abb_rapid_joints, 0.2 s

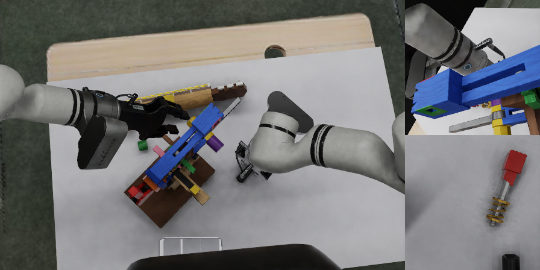R joints 53 113 -160 -55 -120 -54 293, 260 -109 26, 0 0 -100, -74 -67 0, 34. L joints -43 -95 129 47 61 61 338, 336 42 195, -4 -75 -66, -49 59 -64, 33. Camera 147 14 1018, 19 -2 -98, -11 -99 0
T_ROB_R: MoveAbsJ [53.3,112.8,-160.1,-55.2,-119.7,-53.6,293.0], vmax, fine, tool0;
T_ROB_R: g_MoveTo 34.5;
T_ROB_L: MoveAbsJ [-42.6,-94.7,129.1,47.5,61.0,61.4,337.7], vmax, fine, tool0;
T_ROB_L: g_MoveTo 32.5;

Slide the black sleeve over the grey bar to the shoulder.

T_ROB_R: MoveAbsJ [51.8,114.3,-158.2,-53.1,-121.2,-53.6,290.9], vmax, fine, tool0;
T_ROB_R: g_MoveTo 34.8;
T_ROB_L: g_MoveTo 33.1;
